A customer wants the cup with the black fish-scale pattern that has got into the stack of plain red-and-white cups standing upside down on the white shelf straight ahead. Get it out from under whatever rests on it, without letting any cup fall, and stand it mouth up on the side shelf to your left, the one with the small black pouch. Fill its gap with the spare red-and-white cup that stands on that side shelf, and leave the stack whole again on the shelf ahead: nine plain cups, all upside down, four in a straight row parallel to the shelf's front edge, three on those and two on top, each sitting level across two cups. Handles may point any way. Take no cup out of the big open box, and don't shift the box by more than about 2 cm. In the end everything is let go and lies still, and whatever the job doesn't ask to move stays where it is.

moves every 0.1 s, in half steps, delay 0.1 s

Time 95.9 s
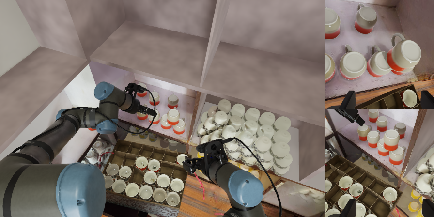C552 R535684338476571566594500534088 L490707407555579527575467443087

L572576662538546509500
L573584643536544508500
L566582616532536508500
L554570586525528506500
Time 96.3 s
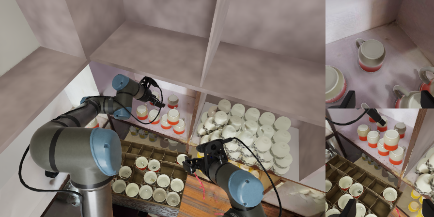C552 R535684338476571566594500534088 L502721436559576529557487419087

L536546550515518503500
L516522521506508501500
L505506505
hold
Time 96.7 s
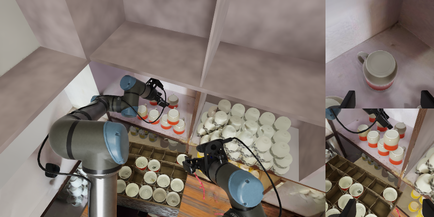C552 R535684338476571566594500534088 L508729445560574530548496412087

hold
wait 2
L507502507500502502500
L513502516
L520508521503504504500
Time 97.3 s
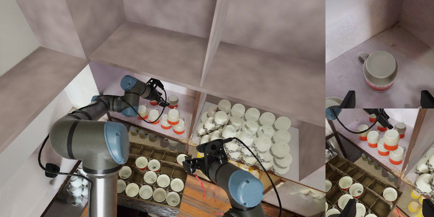C552 R535684338476571566594500534088 L509729446560574530548497412087

L520510521
L522514520503502504500
L515508516
L516514511
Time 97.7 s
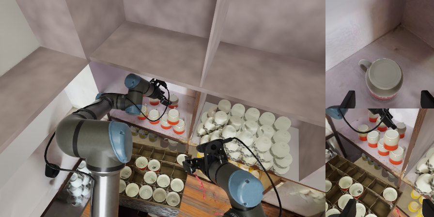C552 R535684338476571566594500534088 L512731449559575530546499411087

L516516509
L521522513500502502500
L514516510
L514518510
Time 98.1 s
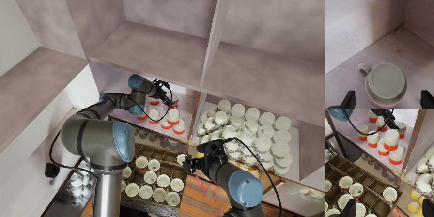C552 R535684338476571566594500534088 L515734452559575530546500411087

L516520507
L520524511
L514516508
L512516508
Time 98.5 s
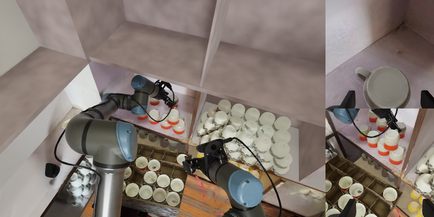C552 R535684338476571566594500534088 L518737453558576530546500411087

L513516506
L513518506
L511514506
L507510505
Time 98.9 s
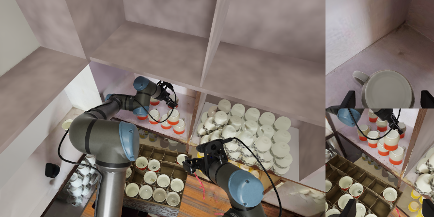C552 R535684338476571566594500534088 L521740454558576530546500411087

L507508503
L502504502500500500460
L502502502500500500460
L500500502500500500460
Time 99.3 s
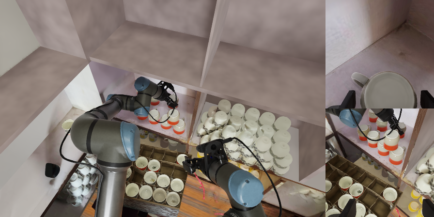C552 R535684338476571566594500534088 L521741455558576530546500411078

L500500500500500500474
L500500500500500500476
L500500500500500500476
L497494496500500500476
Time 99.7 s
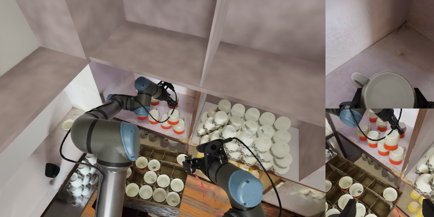C552 R535684338476571566594500534088 L522741455558576530546500411067

L495486493
L487474484500504498490
L480464479501506496490
L469452465503508493490
L462444456503510493490
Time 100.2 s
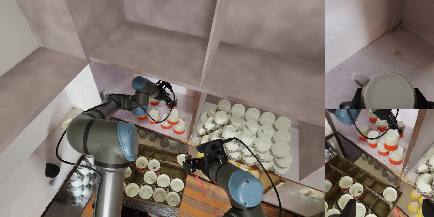C552 R535684338476571566594500534088 L519738451560575528543499410067

L446432441503514493490
L439426432503516491490
L433422425502516489490
L435422424502516489490
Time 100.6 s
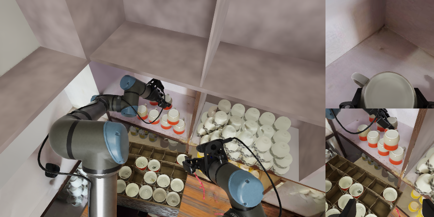C552 R535684338476571566594500534088 L510726440566571523535498406067

L446436437503514491490
L458448449503512493490
L477472476501506496490
L490484490
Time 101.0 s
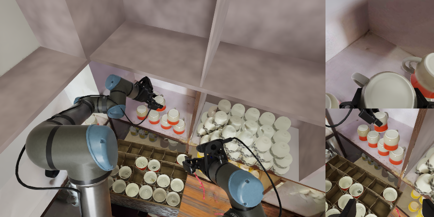C552 R535684338476571566594500534088 L501716429571568518527497404067

hold
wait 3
L497502482501504506490
L492512447499510516490
L489516431498512521490
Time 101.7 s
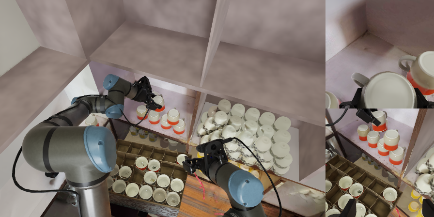C552 R535684338476571566594500534088 L500716427571569517525498403067

L495508452498508513490
L499502486
hold
hold
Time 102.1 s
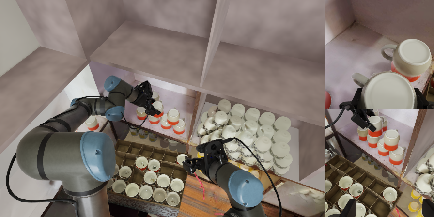C552 R535684338476571566594500534088 L499717420566574513521499402067

hold
L506508501
L513514502500502502490
L519520505501502504490
L519522505
L515520503
L509518503500500502490
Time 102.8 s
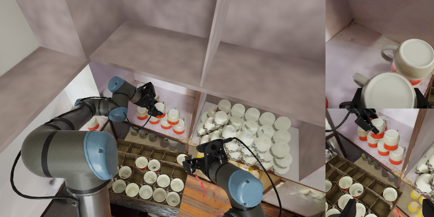C552 R535684338476571566594500534088 L502720420565575513520499402067

L504514501
L504512501
L502510502
L502510500
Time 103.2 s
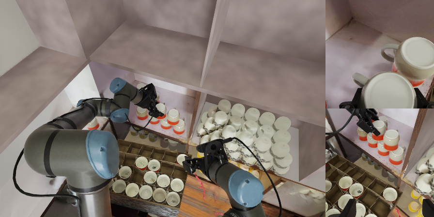C552 R535684338476571566594500534088 L503722420565575513520500402067

L500508500
L500508500
L500506500500500502520
L500502500500500502520
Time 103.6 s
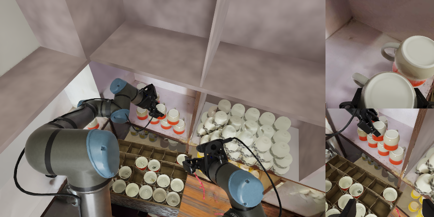C552 R535684338476571566594500534088 L503723421565575513520500402067

L500500498500500500520
L500500500500500500513
L494494499
L490488500
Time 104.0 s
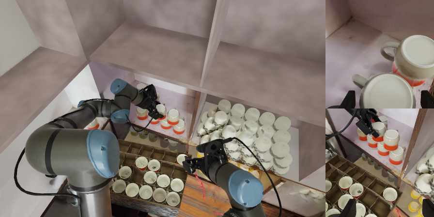C552 R535684338476571566594500534088 L503724420564575513520500402087

L482478499500498500500
L475474498500496498500
L462464501501490496500
L452456503503484493500
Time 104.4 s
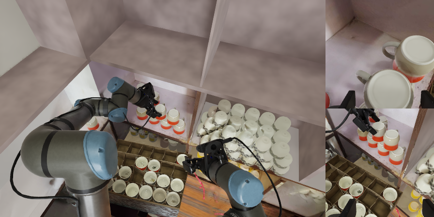C552 R535684338476571566594500534088 L499720420565575514522500402087

L439444509504476491500
L431438513506470491500
L430440517506466489500
L432446518506464489500
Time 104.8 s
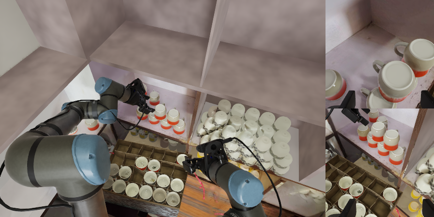C552 R535684338476571566594500534088 L488710422565571527537501407087

L446458516504472489500
L459468511503478493500
L481484506501488496500
L490492502502494500500
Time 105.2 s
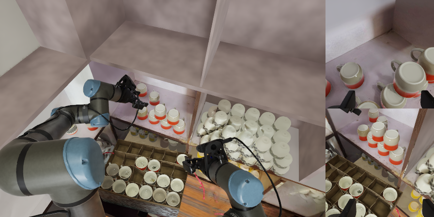C552 R535684338476571566594500534088 L479703425564566539552500415087

L498500500
hold
hold
hold
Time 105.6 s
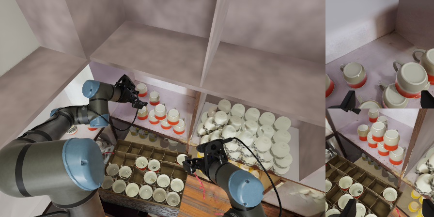C552 R535684338476571566594500534088 L479702425563566541553501415087

hold
L501512514498496500500
L504544554494486503500
L512584601493474507500
L522618632494464509500
L529630635495460507500
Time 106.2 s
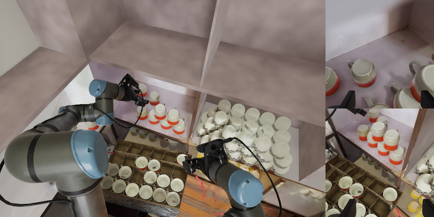C552 R535684338476571566594500534088 L480712437557569545562500422087

L529620615498462502500
L522586575500474500500
L512540532500488500500
L504510509
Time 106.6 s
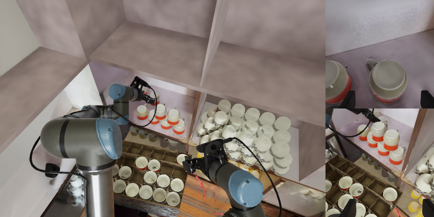C552 R535684338476571566594500534088 L484731455545570555577501436087

hold
hold
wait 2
L502500498502498500500
L503500495504494497500
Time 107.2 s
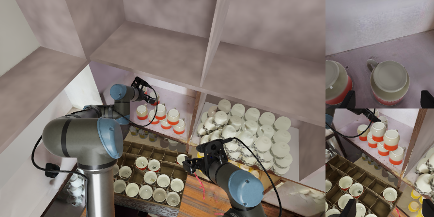C552 R535684338476571566594500534088 L484731456545570555577501437087

L505502493503492495500
L507502495503492495500
L510508500503494495500
L513514506504494497500
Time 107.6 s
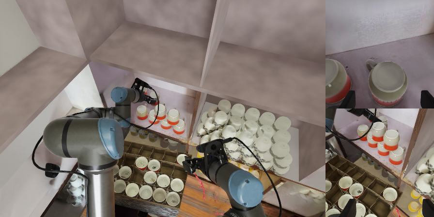C552 R535684338476571566594500534088 L485731455544568559580500440087

L512520512
L513518516
L511520516
L511520516
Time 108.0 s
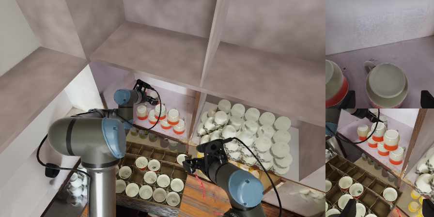C552 R535684338476571566594500534088 L488734457543567560581500442087

L511520516
L511518516
L513518516
L511520516
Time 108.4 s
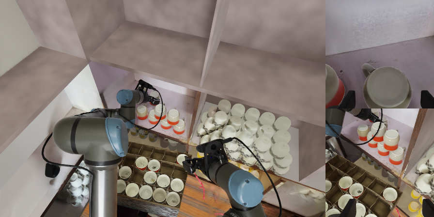C552 R535684338476571566594500534088 L490738460543567560581500442087

L511516514
L506514511
L505508507
L503508506
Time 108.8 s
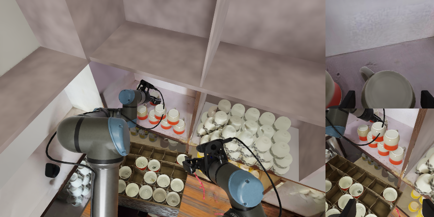C552 R535684338476571566594500534088 L491740462543567560581500442087

L503506504500498498460
L500506502500498498460
L500502500500500500460
L500502500500500500474
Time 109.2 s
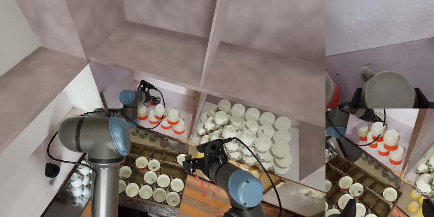C552 R535684338476571566594500534088 L492741463543567561582500442069

L500502500500500500475
L500502500498500500475
L500494498500502500475
L497486496
